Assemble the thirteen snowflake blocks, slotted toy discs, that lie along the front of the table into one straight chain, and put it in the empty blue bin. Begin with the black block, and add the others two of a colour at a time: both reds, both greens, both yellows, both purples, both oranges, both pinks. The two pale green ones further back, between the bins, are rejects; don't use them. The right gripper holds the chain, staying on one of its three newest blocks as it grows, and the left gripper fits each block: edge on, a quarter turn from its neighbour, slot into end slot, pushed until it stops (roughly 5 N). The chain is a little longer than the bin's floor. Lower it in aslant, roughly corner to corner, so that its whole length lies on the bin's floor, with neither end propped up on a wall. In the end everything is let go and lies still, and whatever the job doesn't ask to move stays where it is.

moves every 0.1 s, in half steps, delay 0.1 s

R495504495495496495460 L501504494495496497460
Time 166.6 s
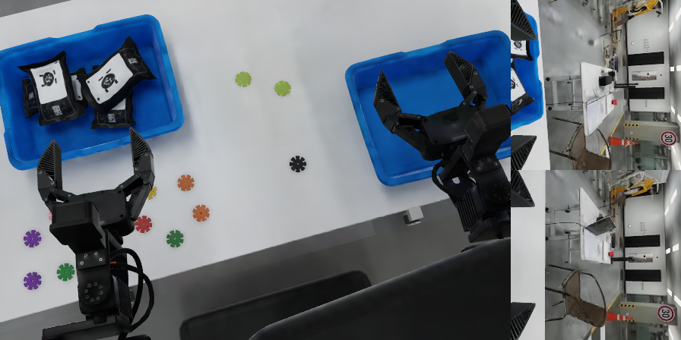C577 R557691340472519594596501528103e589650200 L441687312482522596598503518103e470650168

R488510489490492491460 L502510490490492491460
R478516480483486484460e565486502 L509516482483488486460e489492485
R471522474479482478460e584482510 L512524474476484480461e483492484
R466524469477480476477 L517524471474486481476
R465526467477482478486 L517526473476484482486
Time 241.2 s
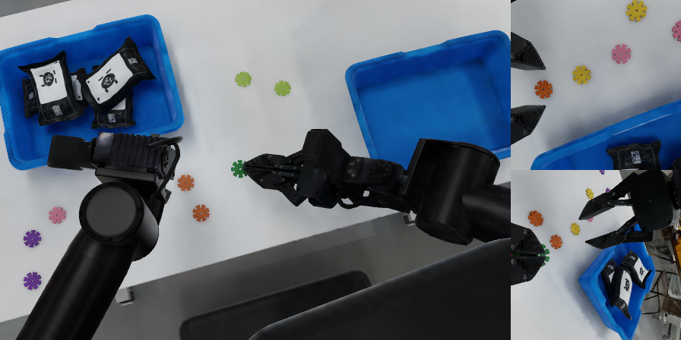C577 R497726303420557520534514593002e613645254 L455738300502600505509494599043e435651216

R503498511484502506499 L458532496493490502500
R504500507484500506499 L466536496493492502500
R504502507485500504499 L476532496494492501500
R504500509487500503499 L482524500496494499500
R502498507493500502499 L489516503e492494515
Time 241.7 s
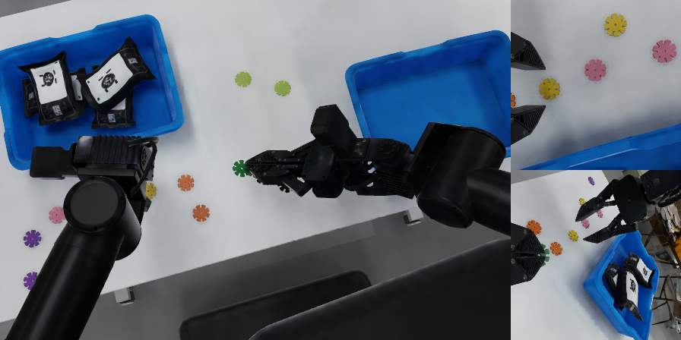C577 R497726304418555513533528590002e611645256 L448746298501600500503500600043e435651218

R502498507491500504499 L495514503e493494513
R501500504486500505499 L493514502
R504500509489502503499 L494516501
R502498507491502504499 L498514501
R503500505489500503499 L501514502
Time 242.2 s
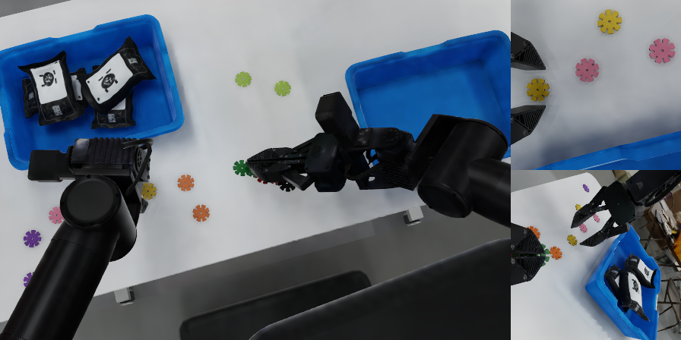C577 R498726304416553508531538587002e610646257 L446750298500600500503500600043e434650220

R503500505491500502499 L503512503
R504498509484500506499 L504506501
R503498505472500512499 L506500501
R505502512475500508499 L503498503
R503502511482500506499 L503498503
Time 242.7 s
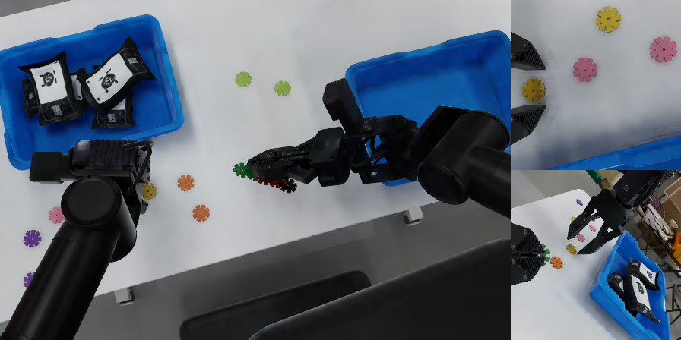C577 R498727304413548498528553580002e608646259 L446751298500600500503500600043e435650220

R502498509491502502499 L503498503
R502500507 L503498503
R501498504 L503498503
hold
hold
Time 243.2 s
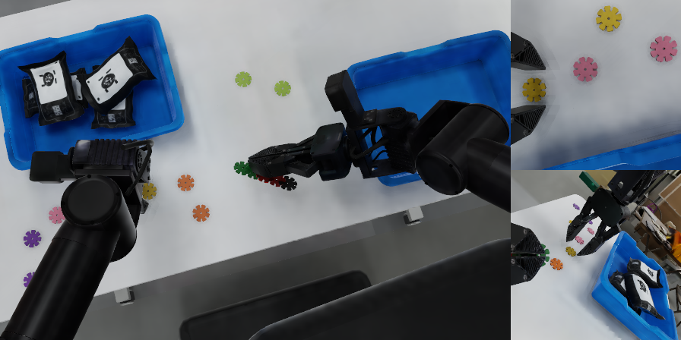C577 R498726305412547497528556578002e607646260 L446751299501600501503499600043e435650221

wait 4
L501508502
L501514506498504501500
L499516504
L497512503
L496508499
L498506500
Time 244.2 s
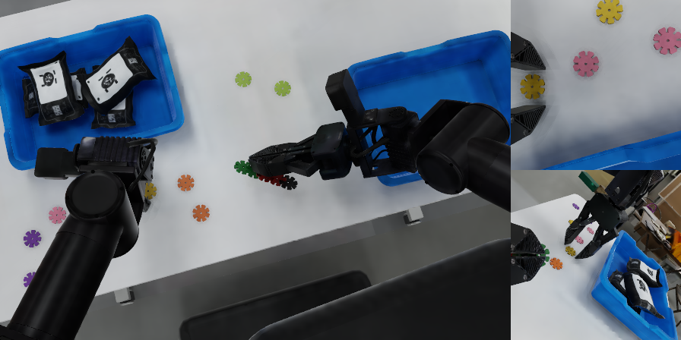C577 R498726305412548497528556578002e607646260 L446754299500600499505501600043e436650223

L498502500502500500472
L498502500502500500472
L497502497500500500479
L493504494498498501486
L493504494498498501486
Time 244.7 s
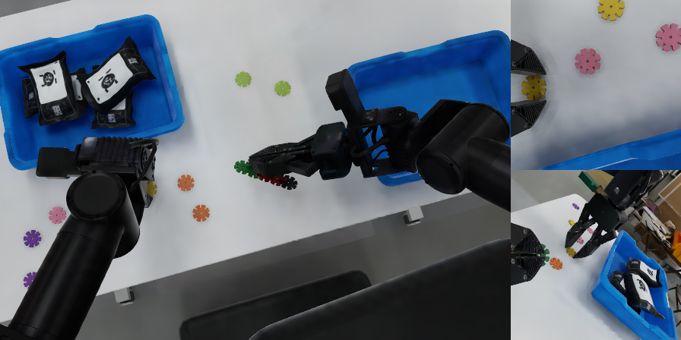C577 R498726305412548497528556578002e607646260 L447753300500600500505500600031e436650223

L495502497500500500486
L499482498
L500460498
L512444509515502497490
L519442513528506496490
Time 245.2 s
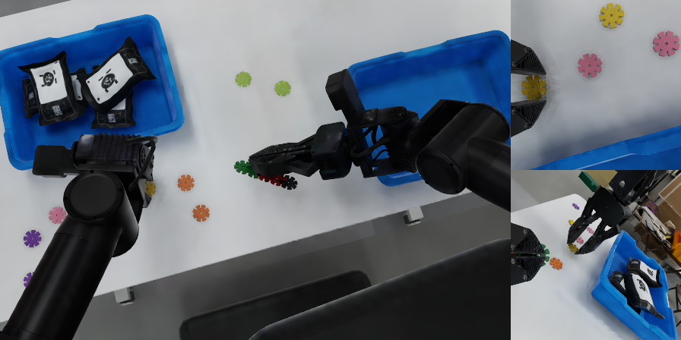C577 R498726305412548497528556578002e607646260 L448746301501600504505496600031e434650219

L526454504532510494490
L530462503535510492490
L534468504534510494490
L542472504534510494490
L548478506535512492490
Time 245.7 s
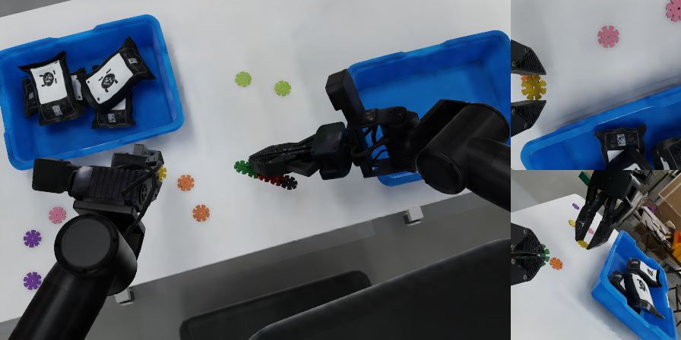C577 R498726305412548497528556578002e607646260 L457735306509593536513463592031e429649204

L548482506535512492490
L548486506534510494490
L550490504532510494490
L556494499533512492490
L549496500532510494490
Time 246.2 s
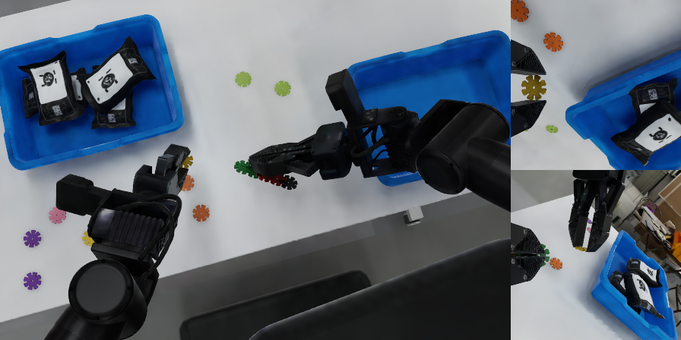C577 R498726305412548497528556578002e607646260 L470729310519575563517434573031e430649195

L529504493517506496490
L529506493515506496490
L529498501522506495490
L531504493517506496490
L520504495511504497490
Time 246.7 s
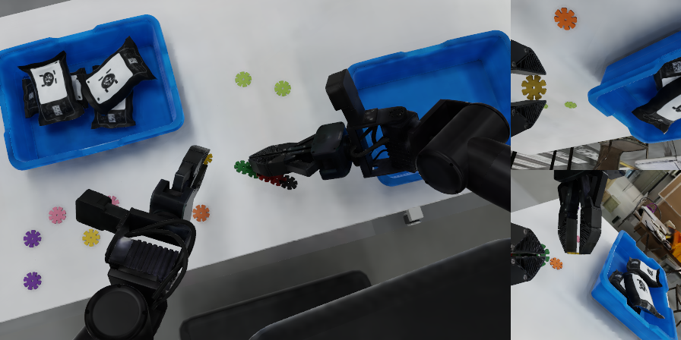C577 R498726305412548497528556578002e607646260 L477729310526561575518421558031e432650191

L517502496
L515502496e516506492
L519500496502500499490e516506492
L517500498
L513500497502500500490
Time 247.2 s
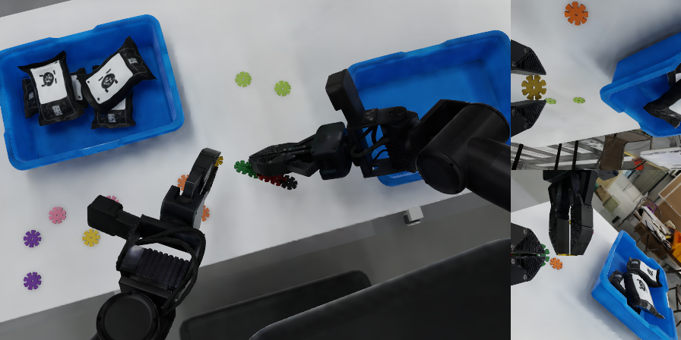C577 R498726305412548497528556578002e607646260 L481729309527558577518419555031e434651190

L513500497
L509500498
L504500499
hold
hold
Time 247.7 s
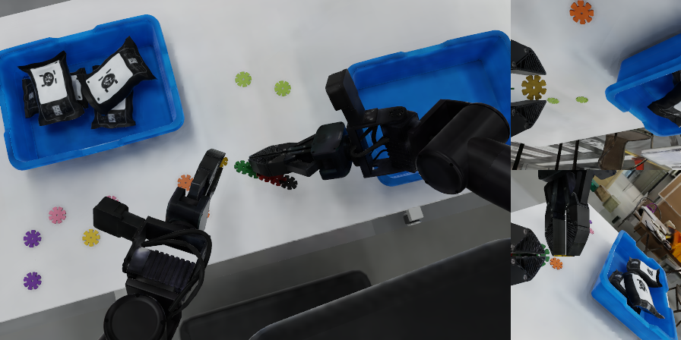C577 R498726305412548497528556578002e607646260 L482729309527558577518418555031e435651190

L505498497503504503490
L511498497504508507490
L512500495503506505490
L511500497
L509500496
L513500497
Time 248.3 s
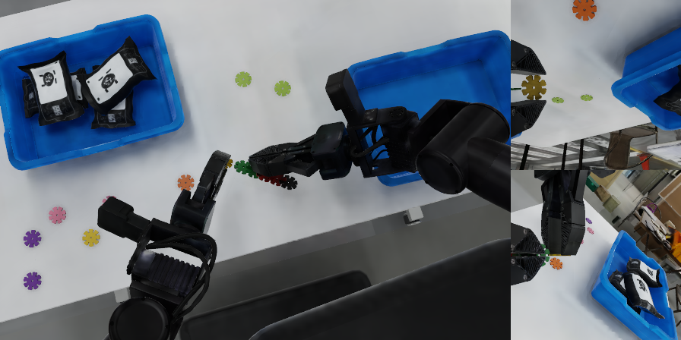C577 R498726305412548497528556578002e607646260 L485729308528557577523418552031e435651190

L513500497
L511498497
L509498496
L509498496
L509498498
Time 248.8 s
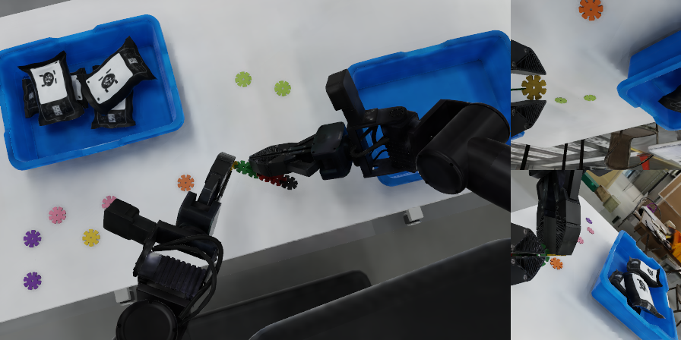C577 R498726305412548497528556578002e607646260 L487729307528557577523418552031e437652189

L511498498
L513500497
L516500494
L514500495
L512500495
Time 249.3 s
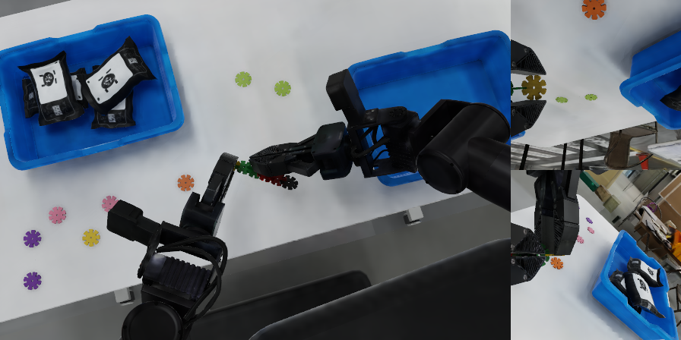C577 R499727305412548497528556578002e607646260 L488729307527557578523418552031e438652189

L511500497
L509500496
L509500496
L509500496
L507500496
L507500498
L505500497
L505500497
L505500497
R500498500500500500515 L500500498
R500498500500500500515 L498500500
R502488507500500500512
R506480516500500500505 L485498509
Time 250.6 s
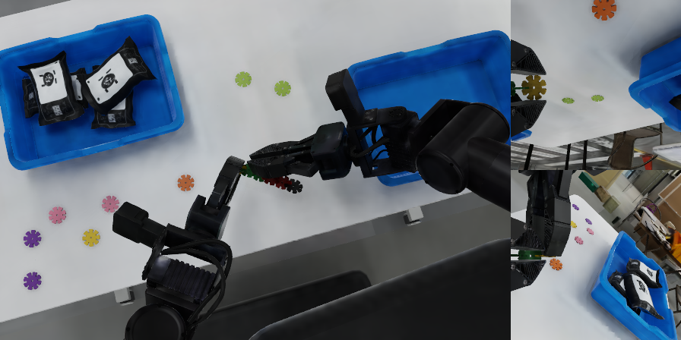C577 R498725305412547497528557578014e608645260 L491729306529557577522418552031e438652189

R513474515514500495500 L481498510490498506490
R515474508527500490500 L477498511481498510490
R515482487531498489500 L474488521479498511490
R516494475532498487500 L472488522477498511490
R511502470532498487500 L478486521477498511490
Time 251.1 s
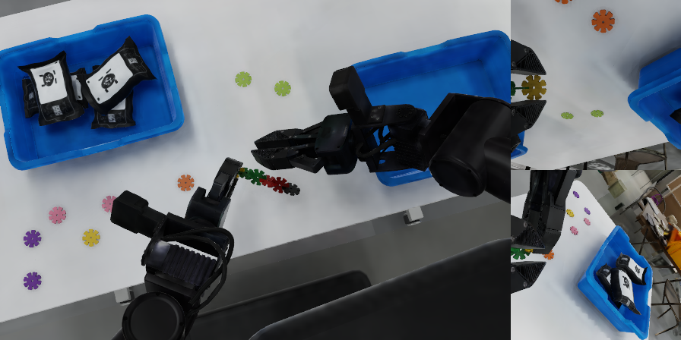C577 R501720308416553510532535588015e614642258 L489731305525572564528431567031e437652193

R506502468532498487500 L487486519476498513490
R506504468532498487500 L497486520477498511490
R506504468532498487500 L501484521477498511490
R505506472532498487500 L501486521477498511490
R504504474532498487500 L504486519477498511490
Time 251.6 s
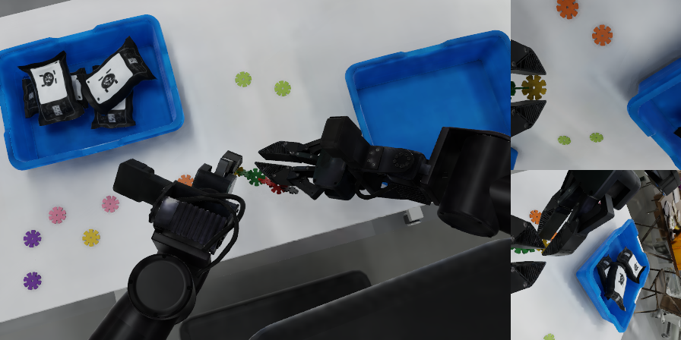C577 R502719304422556527534501594015e619641253 L490730305517588544534453581031e440654202

R499508479525500490500 L502490517482498508490
R494512482518500492500 L504490517486498507490
R493514486516498492500 L504494509486498507490
R493512488514498493500 L503494511490498506490
R495510488514500493500e491510485 L497494512491498504490
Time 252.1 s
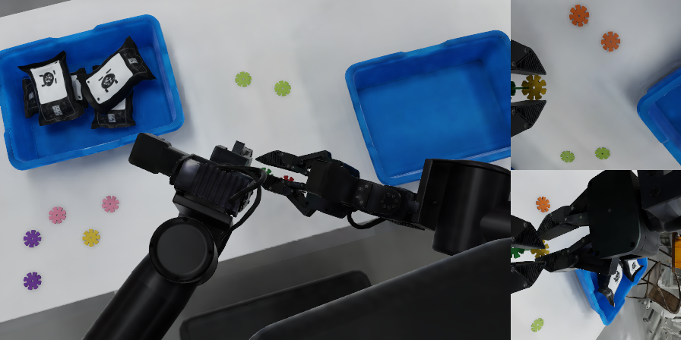C577 R500720302426555538533480592015e619642251 L493730305512595529537468587031e444656211

R496510491514500493500 L493496511488496505490
R500508490507500496500 L493494513495496505490
R502506492 L494494515
R503506495 L489498510
R503506495 L488498507
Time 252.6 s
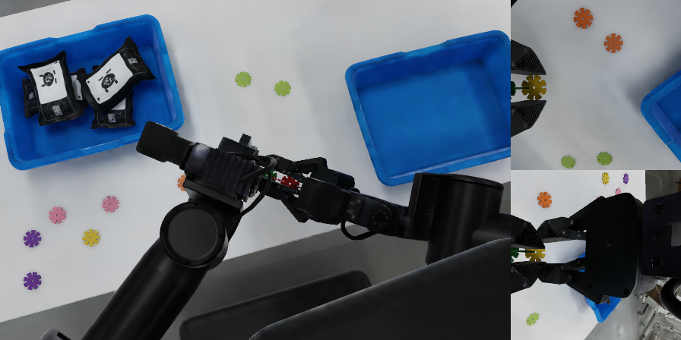C577 R500721301427554542532473591015e618643249 L494729306510597524537474589031e447656215

R503506495 L488498507
R503506495 L488498507
R503504497 L490498506
L493500504
L493500502
L496500501
hold
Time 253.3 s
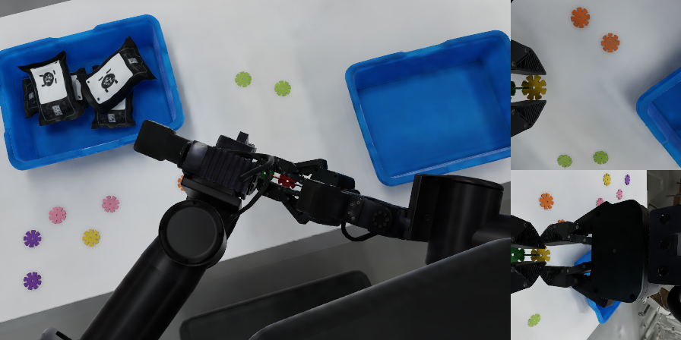C577 R500721301428555542532473591015e617644249 L493729307509596525537474589031e446656215

hold
hold
R488506505500502500500
R477512511500504500500
R474514512
R482516514
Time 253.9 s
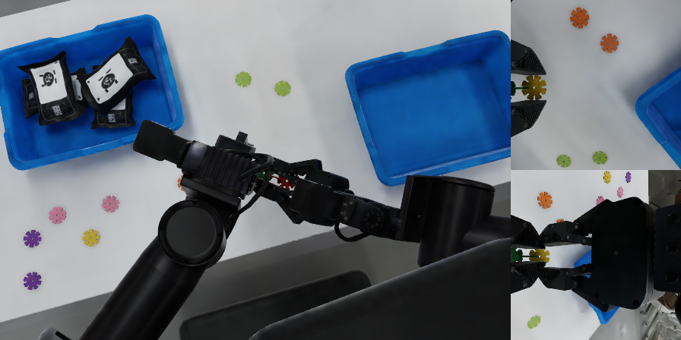C577 R497724302428555543534473590015e615645249 L493729307509596525537474589031e446656215

R491514510 Le487496509
R494508507 Le485494509
R497502505502500500485
R497498503502500500485
R498498501500500502491
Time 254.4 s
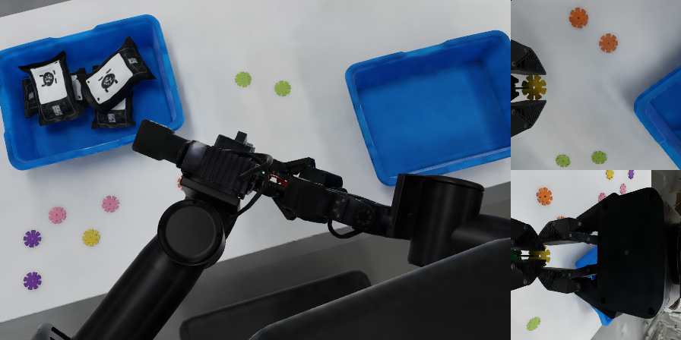C577 R496726303429555544534472590001e612647249 L492729307509596525537474589031e445655216

hold
hold
R498496501
L502500500500500500514
L502500500500500500514
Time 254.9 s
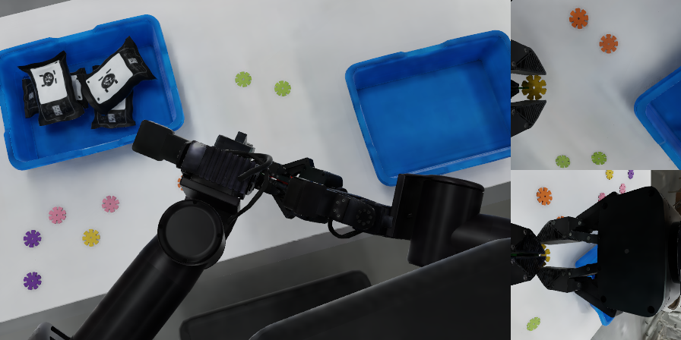C577 R496726303429555543534473590001e612647249 L492729307509597525537474589032e445655216

L502500500500500500511
L500500502500500500505
hold
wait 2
L478494497
L459488492496500501500
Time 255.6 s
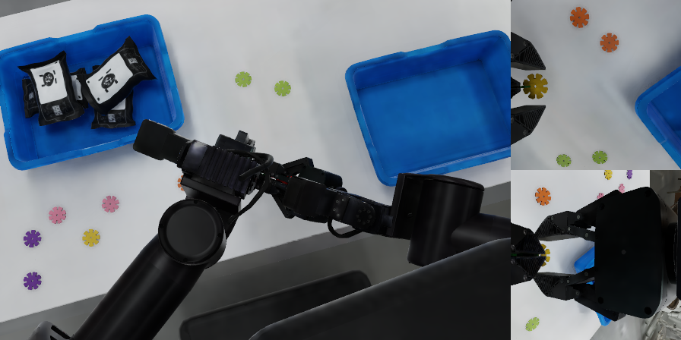C577 R496726303428555543534473590001e612647250 L492729307510596525537473589043e443654216

R500502500496500501499 L434492484493498502500
R502502500491500502499 L427496480493496502500
R503500503491500504499 L427498478493496504500
R503502503485500504499 L430502475493498504500
R505504503478500505499 L429506472493498502500
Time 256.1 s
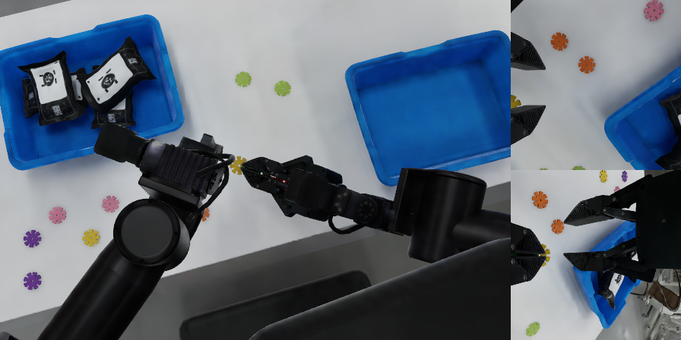C577 R496725303426556537534484593002e613646250 L475727302508598518535480591043e434651212

R506502508480500507499 L429508470493498502500
R508504508480500507499 L429510470493498504500
R507506506478500507499 L429510470495498505500
R507502506480500505499 L431510471495496503500
R505502505480500505499 L431514469493498502500
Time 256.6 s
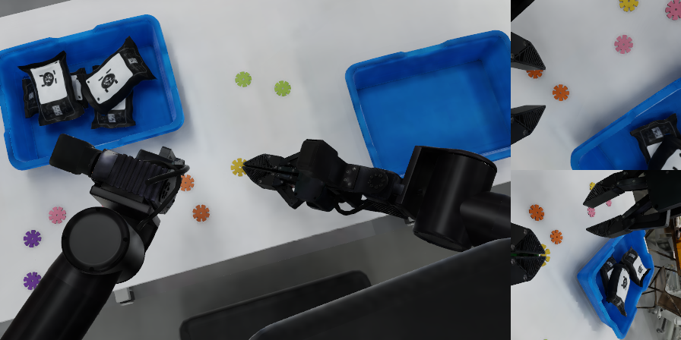C577 R496726304422557526534505594002e613646252 L459730295506599514534485593043e425647208

R505504505478500507499 L429516468493498502500
R506504508480500507499 L429516468493498504500
R504502507480500507499 L430518466493498504500
R503502505478500507499 L432520467493498502500e466472488
R505502505478500505499 L431522469493496502500e468474488
